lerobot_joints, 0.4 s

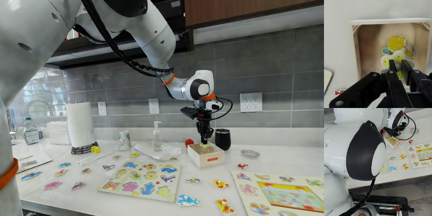R joints -9 34 -9 -100 12 136 26, 654 -193 98, 7 4 -100, 78 62 8, 12. Camera -8 -313 352, 88 46 -11, 46 -89 -7
{"j1.pos": -9.3, "j2.pos": 33.8, "j3.pos": -9.0, "j4.pos": -99.8, "j5.pos": 12.3, "j6.pos": 136.2, "j7.pos": 26.0, "grip.pos": 14}

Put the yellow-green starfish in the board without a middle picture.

{"j1.pos": -11.3, "j2.pos": 28.0, "j3.pos": -7.2, "j4.pos": -103.9, "j5.pos": 9.8, "j6.pos": 132.1, "j7.pos": 9.8, "grip.pos": 1}
